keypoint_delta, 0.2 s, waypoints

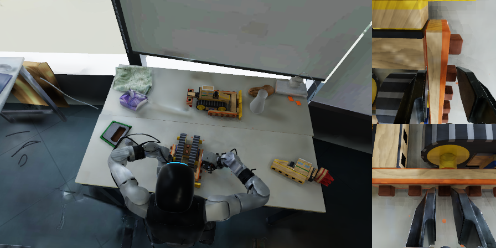R 87 1072 397, -67 73 13, 19 0 98, 13. L -83 1081 401, 10 99 7, -97 9 21, 28. Camera 1107, 0 86 51, 100 0 0

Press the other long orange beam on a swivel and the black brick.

R495494502497494515491494489 L504498500530498492476502503
